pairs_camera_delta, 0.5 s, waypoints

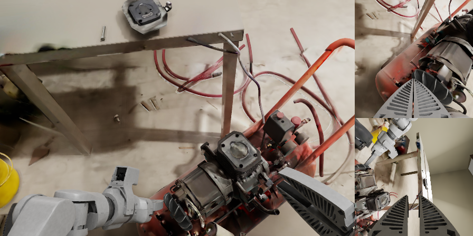R 181 106 485, -54 -49 68, -10 -76 -64, 26. L -50 245 847, 45 21 87, 89 -3 -45, 0. Camera 1353, -10 -50 -86

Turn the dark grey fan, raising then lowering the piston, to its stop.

R: position x=+0 y=+0 z=+0 rotation rx=-0.1 ry=+0.0 rz=+0.0 grip=+1 | L: position x=+11 y=+22 z=+27 rotation rx=+0.3 ry=+0.2 rz=-0.1
